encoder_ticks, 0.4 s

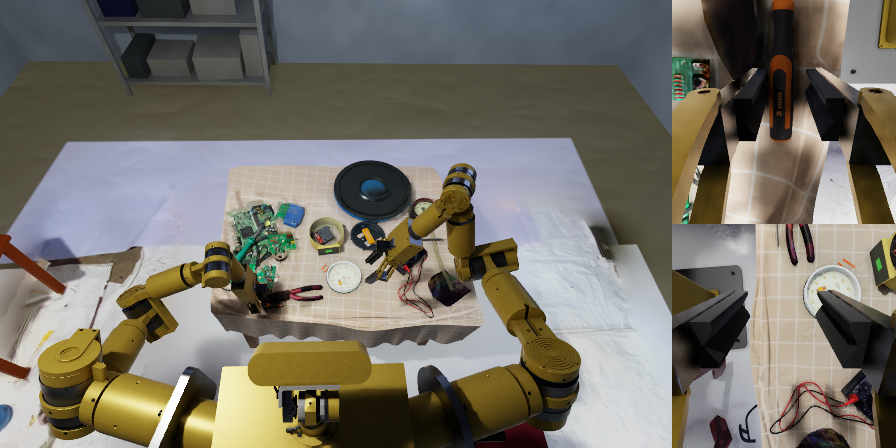R joints -30 76 82 -102 62 138 -22, 375 -149 271, 3 40 -91, 100 -7 0, 50. L joints 34 73 -30 -97 -59 101 8, 374 188 26, 0 -19 -98, -100 0 0, 29. Camera -143 -17 1248, 57 -3 -82, -2 -100 2
1709,2910,2981,887,2756,3619,1800,50,2435,2883,1704,941,1374,3197,2143,29

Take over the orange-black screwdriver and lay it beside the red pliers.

1709,2910,2981,887,2756,3619,1800,51,2384,2903,1679,938,1338,3244,2082,24
